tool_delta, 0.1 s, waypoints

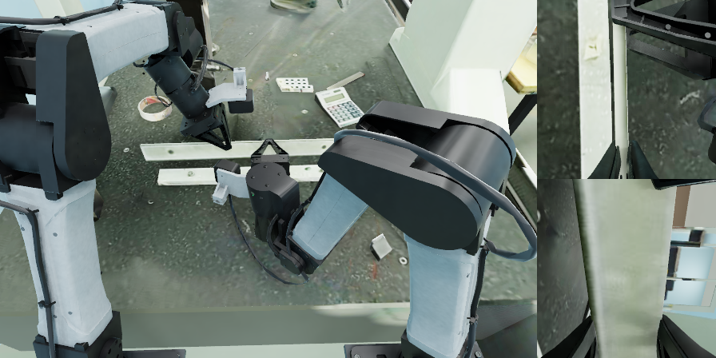R 6 453 444, -3 10 99, -2 -99 10, 38. L -78 435 453, 48 88 -8, 3 -10 -99, 7. Camera 569, 1 77 64, 100 -1 0

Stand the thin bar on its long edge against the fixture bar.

R499501497499501501517 L499498500501500500493
